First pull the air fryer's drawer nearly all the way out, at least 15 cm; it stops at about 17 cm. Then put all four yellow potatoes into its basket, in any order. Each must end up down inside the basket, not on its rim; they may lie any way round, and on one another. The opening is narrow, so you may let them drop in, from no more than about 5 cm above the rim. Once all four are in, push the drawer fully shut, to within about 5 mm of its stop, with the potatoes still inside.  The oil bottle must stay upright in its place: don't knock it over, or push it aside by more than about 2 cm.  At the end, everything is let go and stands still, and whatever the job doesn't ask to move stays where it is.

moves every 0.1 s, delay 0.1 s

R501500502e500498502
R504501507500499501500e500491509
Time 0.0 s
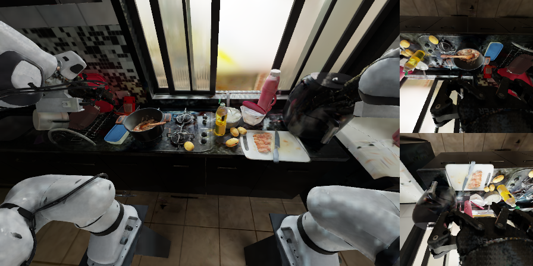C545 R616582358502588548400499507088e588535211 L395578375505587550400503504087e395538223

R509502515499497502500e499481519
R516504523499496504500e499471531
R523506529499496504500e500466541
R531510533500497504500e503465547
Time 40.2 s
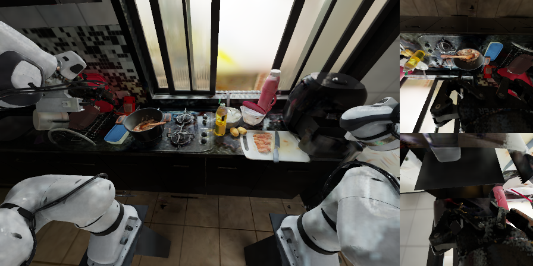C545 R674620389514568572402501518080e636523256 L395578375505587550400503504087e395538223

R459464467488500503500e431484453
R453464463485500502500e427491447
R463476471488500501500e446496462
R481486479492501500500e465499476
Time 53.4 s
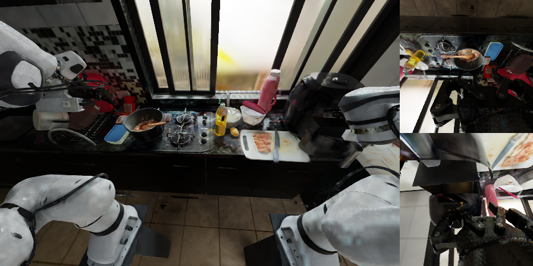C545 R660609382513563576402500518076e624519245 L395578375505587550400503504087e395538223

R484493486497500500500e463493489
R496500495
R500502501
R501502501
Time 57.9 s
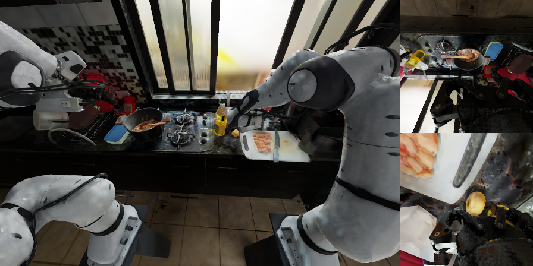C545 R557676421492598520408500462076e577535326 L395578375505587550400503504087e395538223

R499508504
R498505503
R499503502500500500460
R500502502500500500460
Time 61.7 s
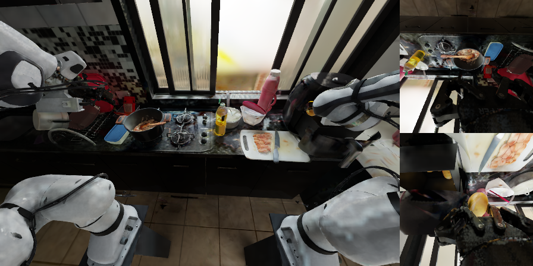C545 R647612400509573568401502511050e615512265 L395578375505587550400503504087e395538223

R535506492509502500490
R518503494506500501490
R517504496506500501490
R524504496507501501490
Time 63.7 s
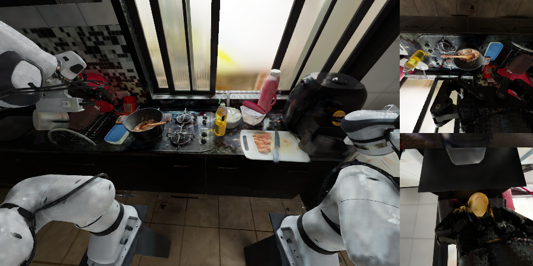C545 R687626394516553583402501518050e655538256 L395578375505587550400503504087e395538223

R498507502
R496504502
R495503501
R495503501
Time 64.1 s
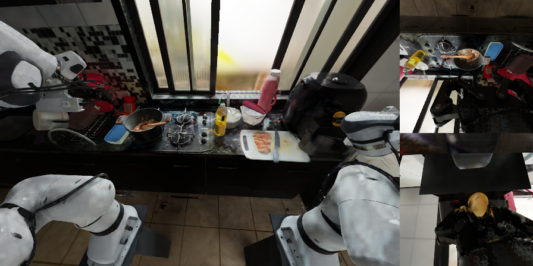C545 R688627394516553583402501518050e657539256 L395578375505587550400503504087e395538223

R495503501
R495503501
R496502501
R498501500
hold
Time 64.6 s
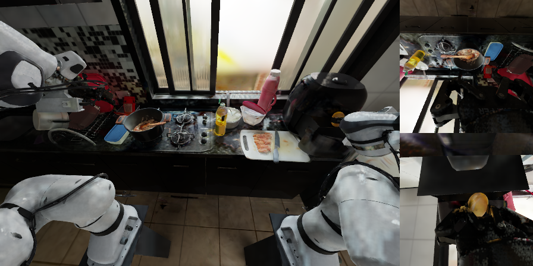C545 R687627394515553584402500518050e657539256 L395578375505587550400503504087e395538223

hold
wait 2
R500500500500500500527
R500500500500500500527
R501494486498499500527
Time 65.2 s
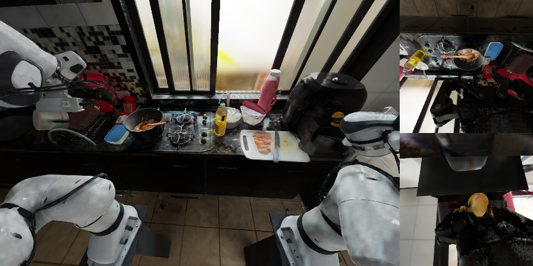C545 R687627394515553584402500518057e655538254 L395578375505587550400503504087e395538223

R503489472495498501520
R504486461493498501510
R501491474495499501500
R497497478495498501500
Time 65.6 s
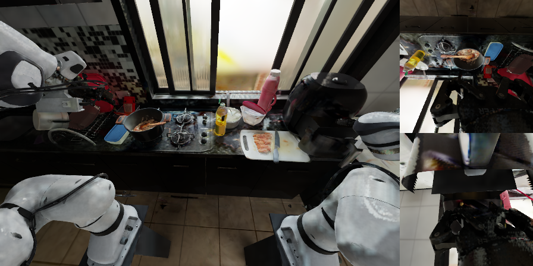C545 R688622383514558581401500516077e647534245 L395578375505587550400503504087e395538223

R497501473493497501500
R501500460491498501500
R500500472495499501500
R497502477495498501500
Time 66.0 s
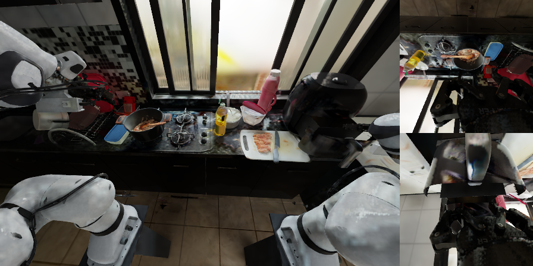C545 R688623371511564576401500514076e638531236 L395578375505587550400503504087e395538223

R497504474494497501500
R500504460492498501500
R499502472495499500500
R496511481496498500500
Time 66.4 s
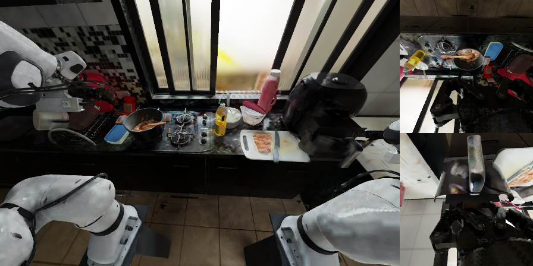C545 R688624359509570571401501511076e631530229 L395578375505587550400503504087e395538223

R497521481494497501500
R500526474493498501500
R500515483496499501500
R499516494498500500492
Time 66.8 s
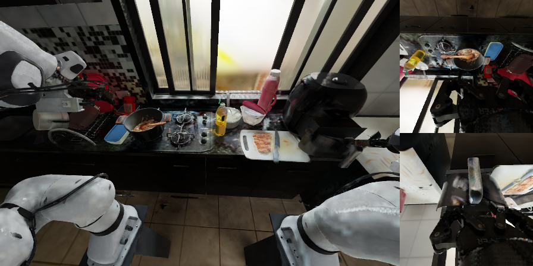C545 R687631352506575566400500509076e629530228 L395578375505587550400503504087e395538223

R499519498498499500492
R500521498498500500494
R500515499
R501512498
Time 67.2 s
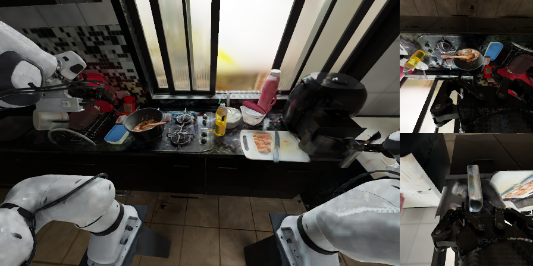C545 R687638351506576565400500509068e632530229 L395578375505587550400503504087e395538223

R500511498
R500510498
R500509499
R500509499499499500500
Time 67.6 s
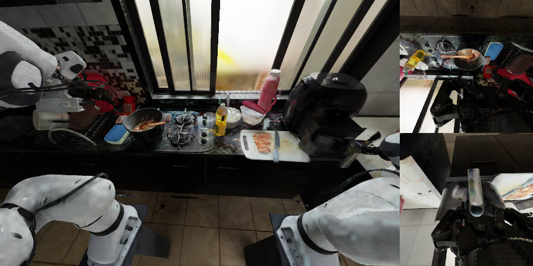C545 R687641351505576565400500509068e634531231 L395578375505587550400503504087e395538223

R500509499
R501505499499500500460
R501502500499500500460
R501501499499500500460
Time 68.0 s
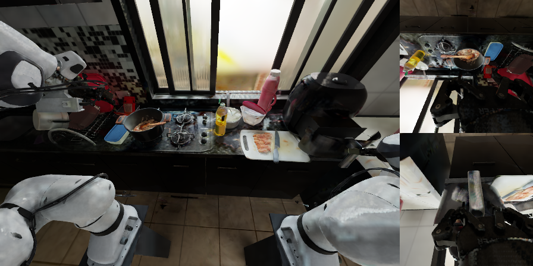C545 R687643351505576565400500508060e635531231 L395578375505587550400503504087e395538223

R501501499499500500460
R500502499499500500460
R500502499499500500461
R500502499499500500461
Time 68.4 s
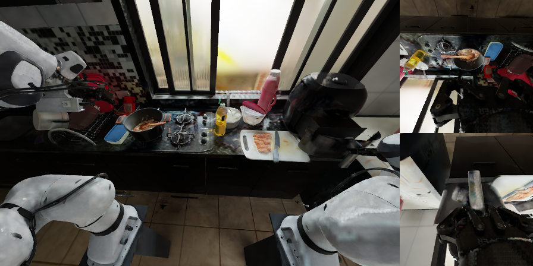C545 R687643351505576565400500508040e635531232 L395578375505587550400503504087e395538223

R500502499499500500461
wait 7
R501501514
R502501529
R503502540
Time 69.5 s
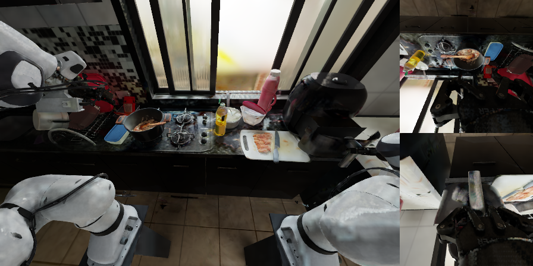C545 R687643355505576564400500508040e638530236 L395578375505587550400503504087e395538223

R503502540
R502501535
R502501533
R503502535
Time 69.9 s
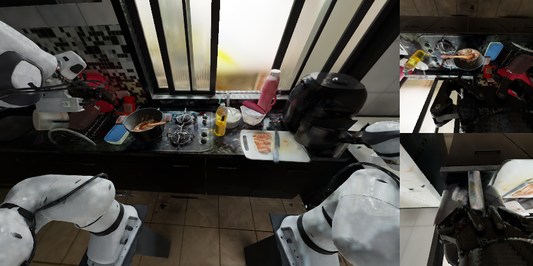C545 R688643370505577564400500508040e645530250 L395578375505587550400503504087e395538223

R503502537
R503502534
R502502520
R501502515
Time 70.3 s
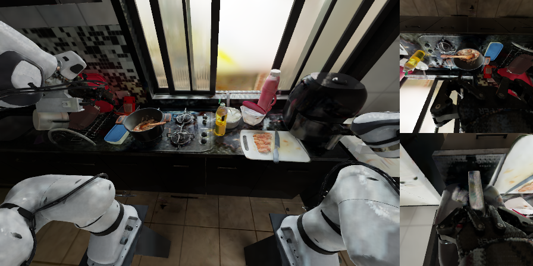C545 R689643384505577564400500508040e649530261 L395578375505587550400503504087e395538223

R501502514
R502502517
R501502514
R501502509
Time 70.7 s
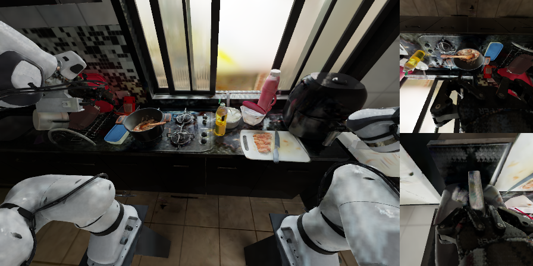C545 R690643389505576564400500508040e650531266 L395578375505587550400503504087e395538223

R501502508
R501502508
R501502508
R501502507
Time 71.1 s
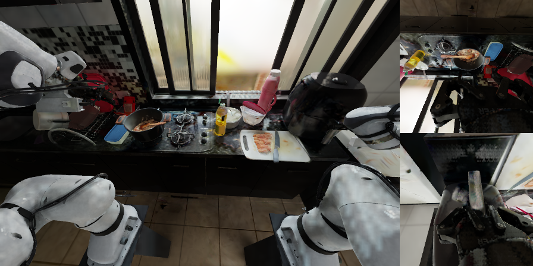C545 R690643392505576564400500508040e650531269 L395578375505587550400503504087e395538223

R501502506
R501502503
R501502503
R501502503
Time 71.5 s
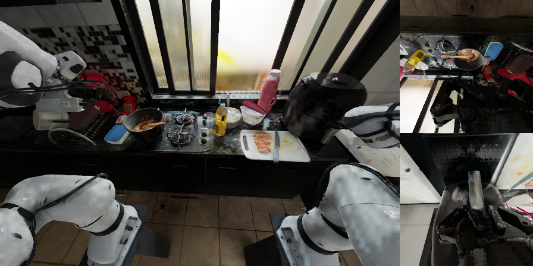C545 R690643393505577564400500508040e650531270 L395578375505587550400503504087e395538223

R501502503
R501502503
R501502503
R501502503
R501502503
R501502503
R501502503
R501502503
R501502503
R501502503
R501502503500500500537
R501502503500500500537
R500485489500500500537
R498467473501500501529
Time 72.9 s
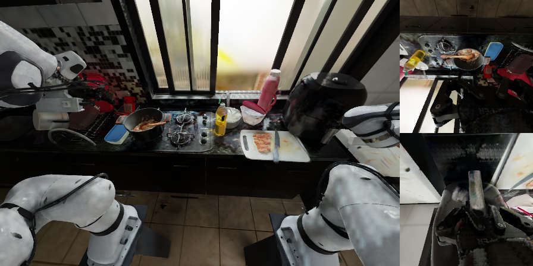C545 R690642394506576564400500508057e648529267 L395578375505587550400503504087e395538223

R497458458499500501519
R495460459499499500509
R494460466
R495460464
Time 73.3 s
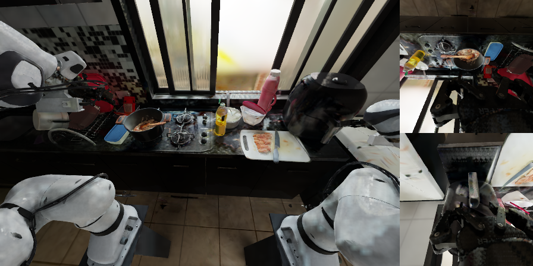C545 R690624378506576564400501508076e638524251 L395578375505587550400503504087e395538223

R496476477
R496492492
R496503504
R499501502
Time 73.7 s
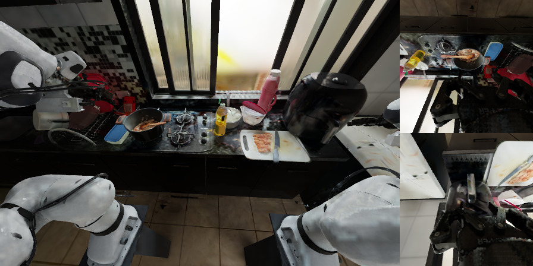C545 R689618373505576564400500508076e631523242 L395578375505587550400503504087e395538223

R502501498
R500501498
hold
hold
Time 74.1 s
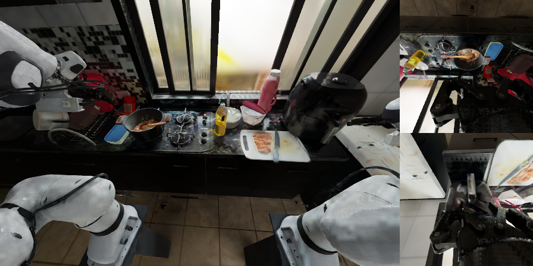C545 R689618373505577564400500508076e631523243 L395578375505587550400503504087e395538223

hold
hold
hold
hold
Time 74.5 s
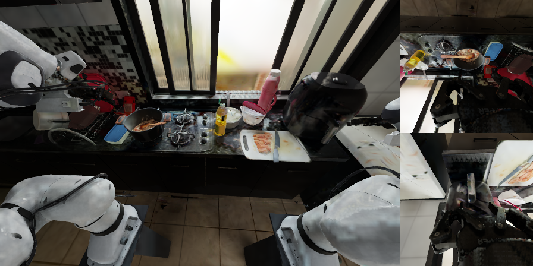C545 R689618373505577564400500508076e631523243 L395578375505587550400503504087e395538223

hold
hold
hold
hold
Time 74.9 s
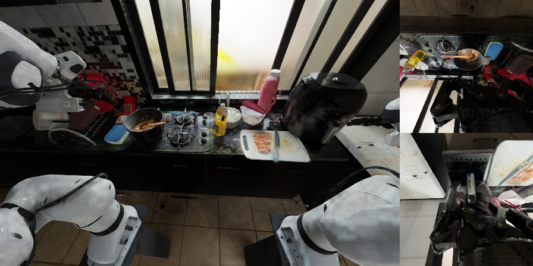C545 R689618373505577564400500508076e631523243 L395578375505587550400503504087e395538223

hold
hold
hold
hold
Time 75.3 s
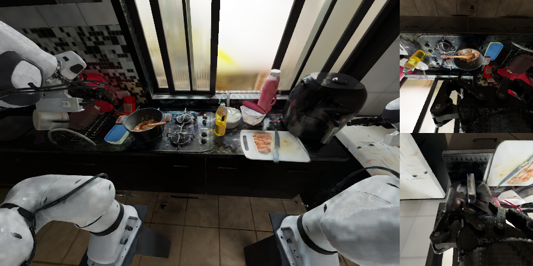C545 R689618373505577564400500508076e631523243 L395578375505587550400503504087e395538223

done
